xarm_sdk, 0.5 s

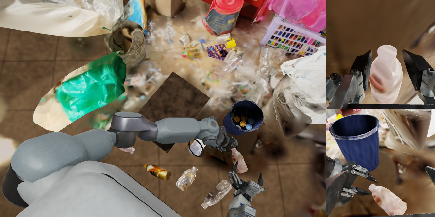R 377 -264 218, 89 13 -44, 14 -99 0, 101. L 454 -208 29, 20 -59 -78, 69 -49 54, 41. Camera 141 6 1193, 23 17 -96, 59 -81 0
right.set_servo_cartesian([376.7, -263.6, 218.3, -179.7, -64.0, 7.8])
right.set_gripper_position(850)
left.set_servo_cartesian([453.9, -208.3, 29.1, 145.4, 17.8, 42.7])
left.set_gripper_position(344)

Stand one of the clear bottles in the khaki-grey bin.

right.set_servo_cartesian([376.8, -263.7, 218.2, -179.7, -63.9, 7.7])
left.set_servo_cartesian([455.5, -208.8, 24.4, 145.4, 17.0, 42.3])
left.set_gripper_position(0)
